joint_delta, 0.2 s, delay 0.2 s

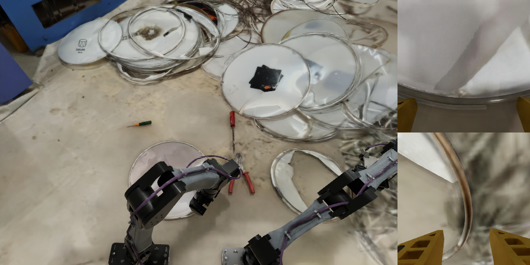R joints -58 151 148 -88 0 -43, 261 -609 70, 0 1 -100, -25 -97 -1, 42. L joints -50 107 63 -51 -8 -109, 208 -26 23, 6 14 -99, 85 -52 -2, 93. Camera -116 -5 945, 56 1 -83, 3 -100 1

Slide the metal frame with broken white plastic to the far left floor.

R500500500500500500501 L476514500512494488499
